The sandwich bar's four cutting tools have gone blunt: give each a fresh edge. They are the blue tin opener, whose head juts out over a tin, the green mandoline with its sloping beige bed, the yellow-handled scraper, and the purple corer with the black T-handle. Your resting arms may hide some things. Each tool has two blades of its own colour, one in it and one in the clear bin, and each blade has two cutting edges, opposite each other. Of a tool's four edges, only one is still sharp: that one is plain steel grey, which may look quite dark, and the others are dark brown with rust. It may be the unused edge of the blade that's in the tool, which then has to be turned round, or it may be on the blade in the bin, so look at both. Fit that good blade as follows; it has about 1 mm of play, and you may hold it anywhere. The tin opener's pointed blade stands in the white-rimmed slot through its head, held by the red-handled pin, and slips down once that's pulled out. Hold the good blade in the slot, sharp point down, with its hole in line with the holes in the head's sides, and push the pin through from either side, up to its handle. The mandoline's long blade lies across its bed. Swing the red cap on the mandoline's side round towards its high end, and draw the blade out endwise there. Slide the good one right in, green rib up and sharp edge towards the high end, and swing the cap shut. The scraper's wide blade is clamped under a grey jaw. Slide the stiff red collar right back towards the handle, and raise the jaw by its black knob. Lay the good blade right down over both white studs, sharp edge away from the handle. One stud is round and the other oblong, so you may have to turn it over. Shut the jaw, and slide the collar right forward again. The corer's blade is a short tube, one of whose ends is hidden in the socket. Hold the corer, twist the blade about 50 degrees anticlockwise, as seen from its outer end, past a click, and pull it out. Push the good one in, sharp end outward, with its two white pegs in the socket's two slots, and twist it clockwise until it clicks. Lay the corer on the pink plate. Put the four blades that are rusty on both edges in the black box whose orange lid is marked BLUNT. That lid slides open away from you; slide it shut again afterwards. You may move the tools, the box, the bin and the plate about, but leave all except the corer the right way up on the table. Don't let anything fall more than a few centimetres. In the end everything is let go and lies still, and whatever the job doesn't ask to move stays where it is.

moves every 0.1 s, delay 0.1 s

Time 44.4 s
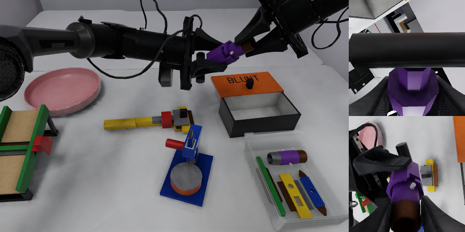C542 R535554359431568525570571503030 L529563364598519505505451587042

R509489494
R507491495
R508490495
R508490495
R507489495
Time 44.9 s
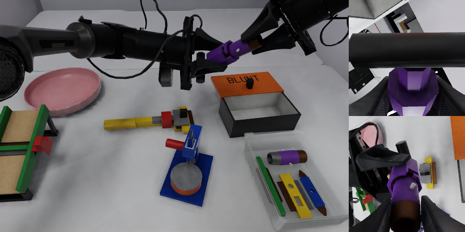C542 R537552357431568525570571503030 L529563364598519505505451587042

R507489495
R507489495
R505491496
R504492497
R503493498 L498501501
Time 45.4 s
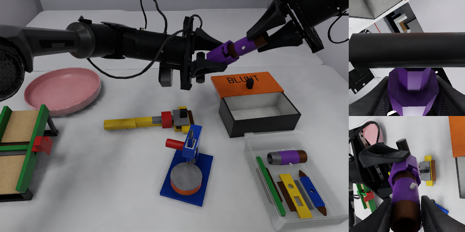C542 R539550356431568525570571503030 L529563364598519505505451587042

R502494498 L496503503
R502494498 L496502503
R502494498 L494504504
R502495499 L493506505
R501497500 L496506503
R499497500 L497508502
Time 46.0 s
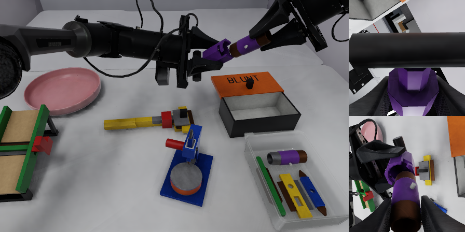C542 R540549356431568525571570503030 L526562366598519507504451587042

R499497500 L497511502
R499498500 L499510500
L499510500
L498509500
L499508500
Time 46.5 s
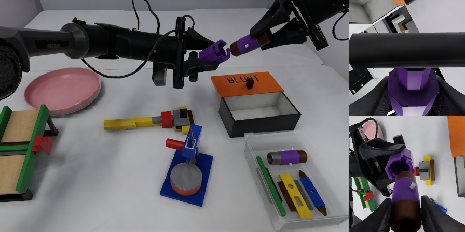C542 R540549356431568525571570504030 L525564367598519507503451587042

L500508499
L501507499
L501507499
L501506498
L501506498
L501505499
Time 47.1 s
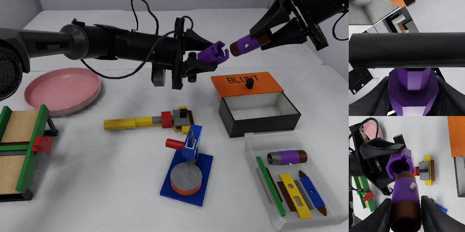C542 R540549356431568525571570504030 L524564368598519506504451587042

L501504499
L501502499
hold
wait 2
R507497502504500498490
R514494504508500496490
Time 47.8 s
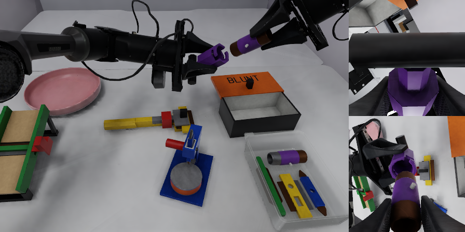C542 R540549356431568525571570504030 L524566367598519506504451587042

R526497507512498493490
R534503510514497490490
R535519512513493487490
R533531513512490485490
R523530510507492489490
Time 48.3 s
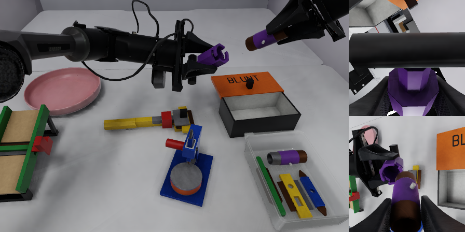C542 R549548358435569532576562521030 L524566367598519506504451587042

R514537508504491490490
R507543506502489491490
R504542504501489491490
R500543502500489492490
R496540499499489494490
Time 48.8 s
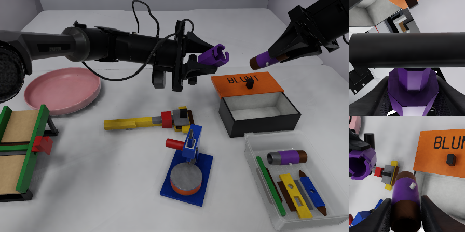C542 R553561361439574527578551536030 L525566367598519506504451587042

R494538498498490495490
R494534497497492495490
R497526497497494496490
R497522497498495497490
R498520498498496497490
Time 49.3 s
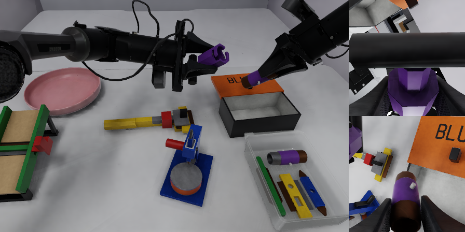C542 R551571360439577519575548545030 L525566367598519506504451587042

R497518498498497497490
R497517498498497498490
R498517498499497498490
R498517498499497498490
R498517498498497498490
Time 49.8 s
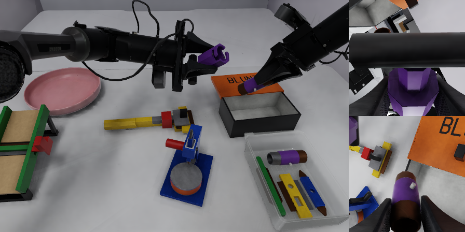C542 R549575360439578516573547549030 L525566367598519506504451587042

R498514498498498498490
R500512498
R501509498
R501508498
R501508498
R501508498
R501507498
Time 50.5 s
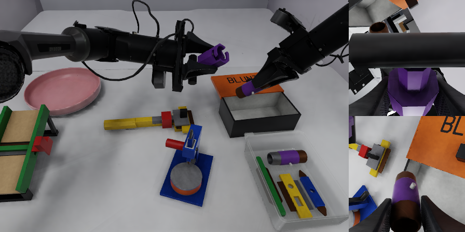C542 R549577360440578515573547550030 L525566367598519506504451587042

R501506498
R500504498
R500502499
hold
hold
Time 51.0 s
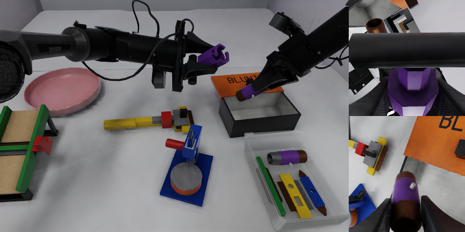C542 R549579360441579514573546550030 L525566367598519506504451587042

hold
R500507500
R500513499499500500490
R499521499498499500490
R498526499
R498527499499498501490
R497525499
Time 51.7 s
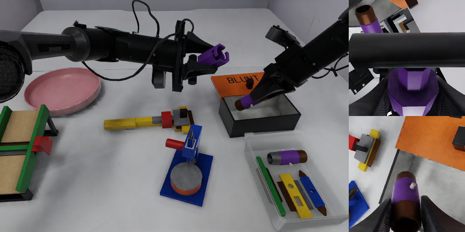C542 R549586359441580511573547549030 L525566367598519506504451587042

R498518500500499501490
R498512501
R498505502
R498501502
R498499502
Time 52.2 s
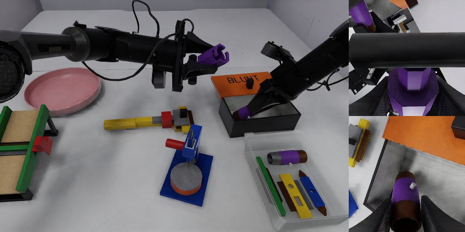C542 R549593358441580510573547550030 L525566367598519506504451587042

R498498501
R498498501
R498499501
R499499501499500501516
R499499500499500500516
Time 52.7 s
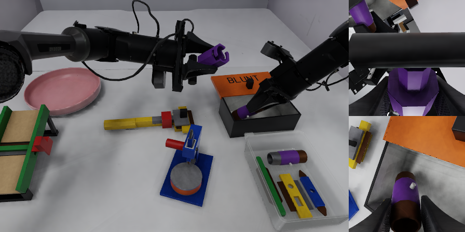C542 R549593358441580510572547550030 L525566367598519506504451587042

R500499500499500500513
hold
hold
hold
R506493499
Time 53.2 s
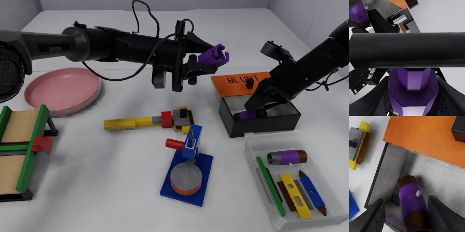C542 R548593359441580510573548549044 L525566367598519506504451587042

R512486497
R516477495499503499500
R519470495499506498500
R516469494497512497500
R510472491494516497500
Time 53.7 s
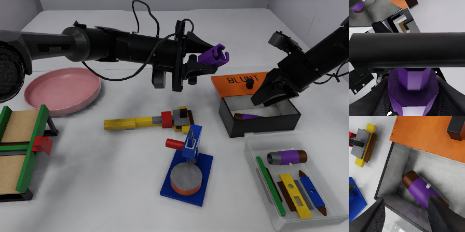C542 R551586357441580511574548547044 L525566367598519506504451587042

R507479489492520496500
R505486486491522496500
R504491487491523495500
R504493489492523495500
R504494491492523494500
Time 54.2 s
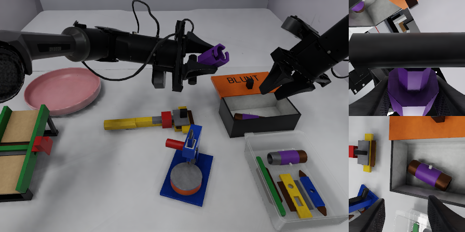C542 R553578353448584515585549518044 L525566367598519506504451587042

R505495491492524494500
R505496491492524494500
R505497491493524495500
R505499491493524495500
R506500490493524495500
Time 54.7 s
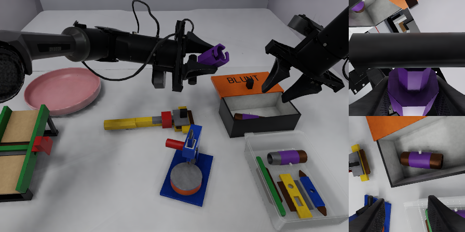C542 R553575349460590519589543484044 L525566367598519506504451587042

R506501491493524494500
R506502491493524494500
R505503491493523494500
R505505491493523495500
R505506491493523495500
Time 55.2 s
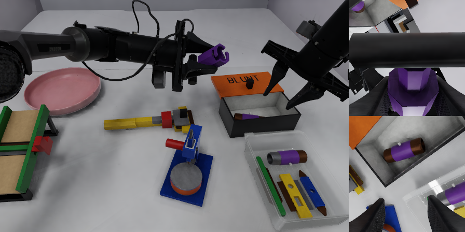C542 R554576344473595517581532451044 L525566367598519506504451587042

R505507490493524495500
R505508490493524495500
R505509490493523495500
R506511489493523494500
R505513488492523494500
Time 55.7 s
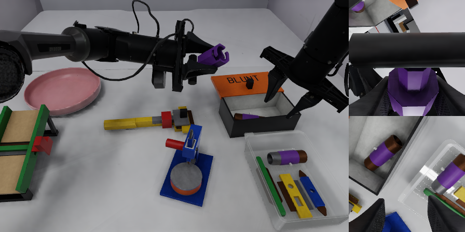C542 R555578341484598514562521425044 L525566367598519506504451587042

R505516487491523495500
R505518486490523495500
R506521485490523495500
R505522485490522494500
R505522486491520495500
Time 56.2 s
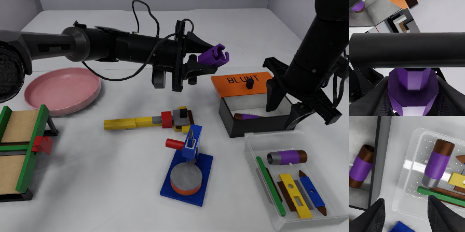C542 R555583337494600507536509407044 L525566367598519506504451587042

R505520488492516496500
R505518489493512496500
R505515491495509497500
R504513492496507497500
R504513492496506497500
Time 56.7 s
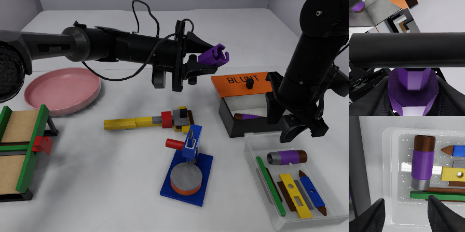C542 R555588334498600500518500402044 L525566367598519506504451587042

R504513493496506497500
R504513493497506497500
R504510494498504498500
R503508496
R503506498
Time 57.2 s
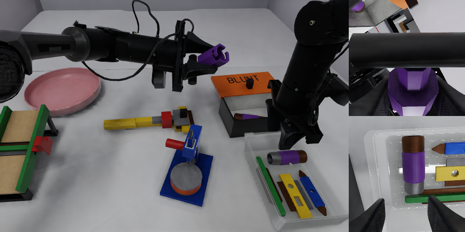C542 R556591332500600496508496400044 L525566367598519506504451587042

R503505499
R503504499
R503504498
R503504499
R502503499
hold
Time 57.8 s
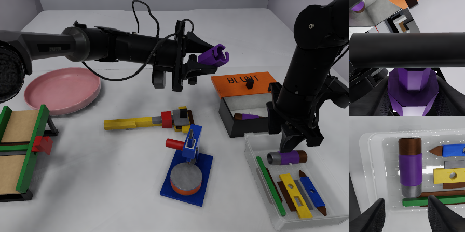C542 R556593331501600495508495400044 L525566367598519506504451587042

hold
hold
hold
R500506499
R500513497500499499500
R500520495
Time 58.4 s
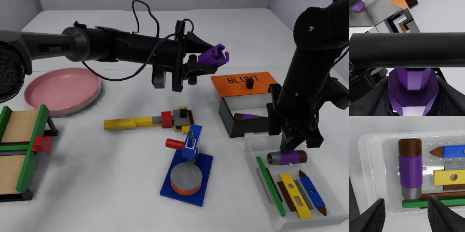C542 R557594331501600495508495400044 L525566367598519506504451587042

R499521495
R498519496500499500500
R498512499
R499510499
R499509500
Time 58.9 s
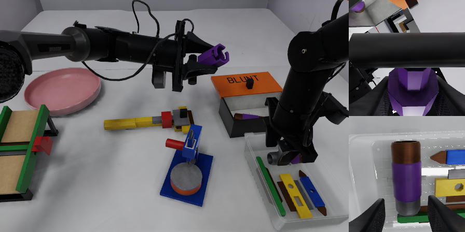C542 R557601329502600495509495401044 L525566367598519506504451587042

R499509499
R499509498
R499508499
R499508499
R499508500
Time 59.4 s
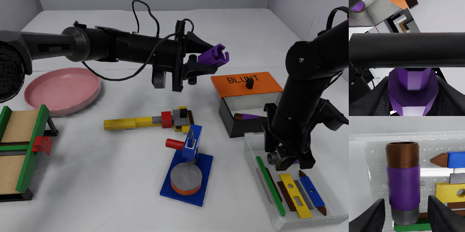C542 R557604329502600495509494401044 L525566367598519506504451587042

R499505501
R499503501
hold
hold
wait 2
R499501501500499500460
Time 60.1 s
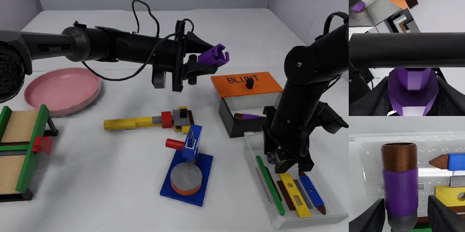C542 R557606328502600494509494401044 L525566367598519506504451587042

R499500501500499500460
R500500500500499500470
R500499500500499500470
R500499500500500500470
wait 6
R499493500
R499487500
R499478500
R500469500
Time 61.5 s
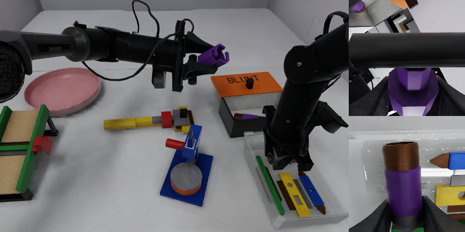C542 R556605329502600495510495401030 L525566367598519506504451587042

R503464500500499500490
R506462499500498500490
R513465497502493500490
R519469495503490500490
R529476496503485500490
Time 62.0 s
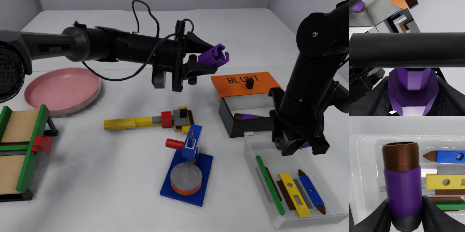C542 R558592329502600497515497401030 L525566367598519506504451587042

R537483494503480499490
R541491494502477498490
R541495497502476497490
R541499502501476497490
R540501505501475496490
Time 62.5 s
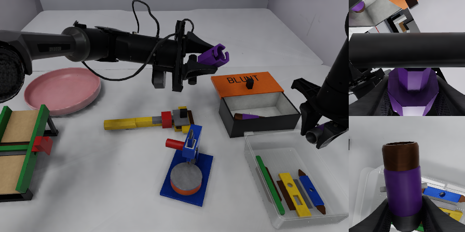C542 R572587328502600501542500409030 L525566367598519506504451587042

R541505508501475496490
R542509512500475497490
R542514515499477497490
R542516517499478497490
R532512514500483498490
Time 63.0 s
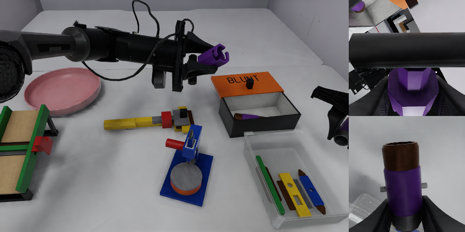C542 R588592331504600500569497428030 L525566367598519506504451587042

R529512513500485499490
R526512513499488499490
R524512513499489499490
R521510511500491499490
R515506509501494499490
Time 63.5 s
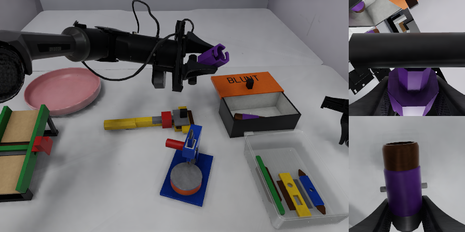C542 R598598334505600498582495443030 L525566367598519506504451587042

R513504508501496499490
R512504508501497499490
R512504508501497499490
R512504507501497500490
R511503507501497500490
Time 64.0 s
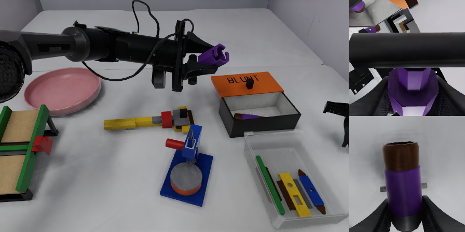C542 R601602336505600497586494449030 L525566367598519506504451587042

R511503507501497500490
R510503507
R508501506
R506499505
R505498505
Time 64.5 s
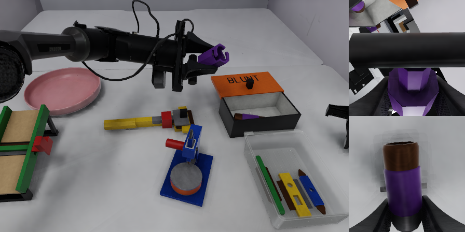C542 R604604337505600496588494452030 L525566367598519506504451587042

R504497505
R503498504
R501499502
hold
hold
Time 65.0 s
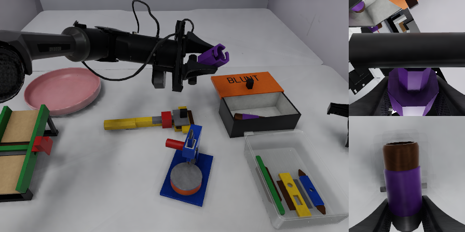C542 R605603338505600497587494452030 L525566367598519506504451587042

hold
R500501500
R500502500
R500504500
R499506500
R499508499499499500490
R499509499
R499508499
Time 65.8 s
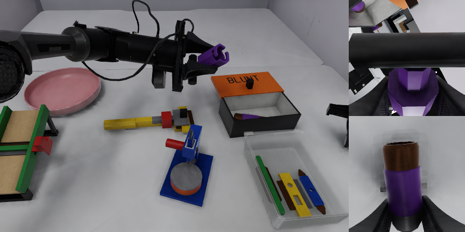C542 R605605338505600498587495452030 L525566367598519506504451587042

R499508498
R499507498
R499507498
R498505497
R498504496
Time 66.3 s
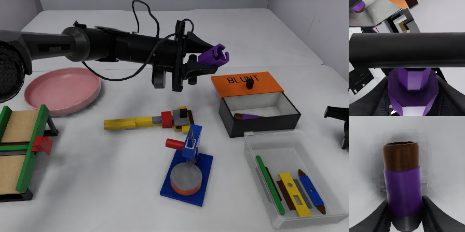C542 R605607339505600498587495452030 L525566367598519506504451587042

R498503496
R498503496
R498503496
R498503496
R499502496
R499502497
R500500500500500500490
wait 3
R500500500500500500516
R500500500500500500516
R500500500500500500513
hold
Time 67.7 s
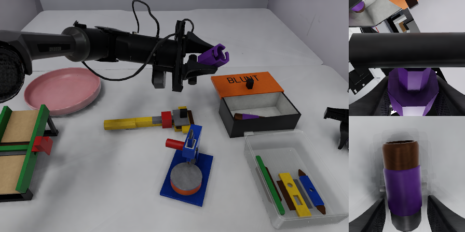C542 R605607339505600498588495452044 L525566367598519506504451587042

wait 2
R499492501
R498484501
R500476502504500500500
R501469504507501500500
R501471507512501500500
R499476507515501501500
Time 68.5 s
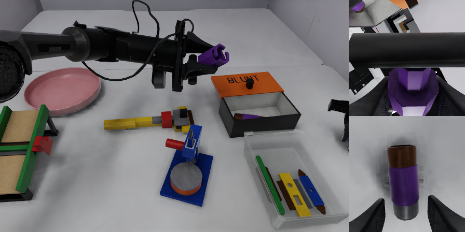C542 R606601340506600503588496452044 L525566367598519506504451587042

R499484507519501501500
R500487511522502500500
R500489511524502498510
R500490510524502496510
R500491507523502493506
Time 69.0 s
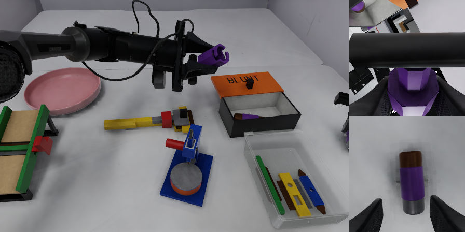C542 R604597342506596527587508452051 L525566367598519506504451587042

R500492504523502491500
R500493497522502489500
R497494496520501490500
R499494496514501490500
R499496494511501489500
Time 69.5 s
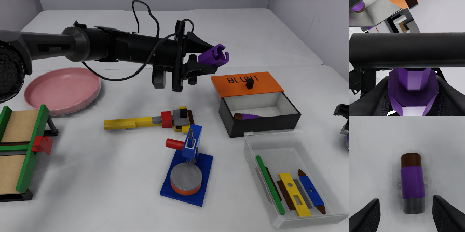C542 R603596340516584552588511454054 L525566367598519506504451587042

R500497490509502489500
R499498489508502490500
R499497492507500492500
R500496495506500493500
R500497496504501495500
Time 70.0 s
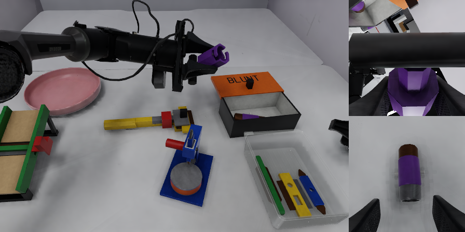C542 R602597335526576559589505454054 L525566367598519506504451587042

R499497496504500495500
R500499495503500495500
R500500494503500495500
R500499496502500496500
R501499498
